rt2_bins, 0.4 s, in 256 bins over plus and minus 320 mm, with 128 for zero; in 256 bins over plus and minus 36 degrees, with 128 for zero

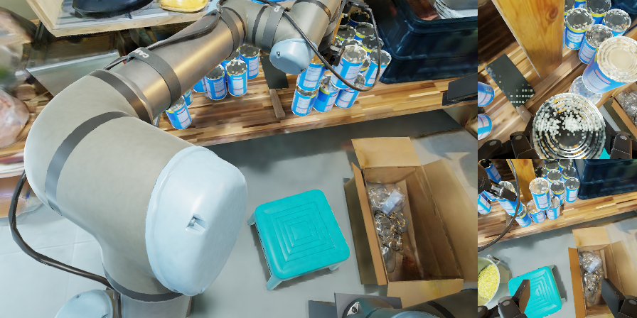R 376 -359 415, 45 1 -89, -2 -100 -2, 87. L 672 -166 229, 36 -20 -91, -48 -87 0, 75. Camera 80 -4 763, 45 6 -89, 6 -100 -4

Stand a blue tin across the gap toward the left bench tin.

0 128 128 128 128 128 128 0 127 123 129 128 127 123 103
